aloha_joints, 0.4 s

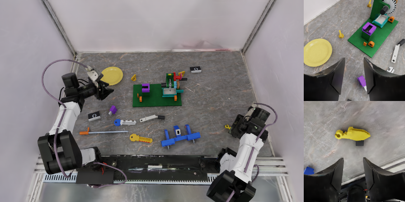R joints -35 43 30 -49 -6 -1, 143 -381 74, 43 -17 -88, -51 -86 -8, 43. L joints 13 73 45 -6 57 30, 344 248 189, 63 -72 -30, -76 -65 -1, 40. Camera -160 0 962, 48 4 -88, 2 -100 -3
[0.223, 1.274, 0.794, -0.111, 0.997, 0.528, 0.46, -0.610, 0.756, 0.523, -0.857, -0.105, -0.019, 0.50]

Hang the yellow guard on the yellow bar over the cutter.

[0.223, 1.274, 0.794, -0.111, 0.997, 0.528, 0.47, -0.603, 0.744, 0.466, -0.750, -0.040, -0.063, 0.50]
